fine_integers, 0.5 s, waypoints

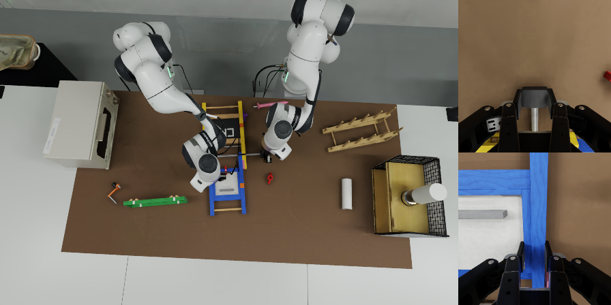R 615 -52 25, 1 0 -100, 9 -100 0, 28. L 473 190 20, 1 -10 -100, 100 9 0, 38. Camera 875 42 1449, -27 -1 -96, -4 100 0
61545,-5185,2535,31357,1353,168,2847,47307,19049,2024,20725,22596,-1005,3788

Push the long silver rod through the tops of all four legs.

61532,-5199,2535,31324,1451,36,0,47518,16982,2032,20846,22623,-927,43
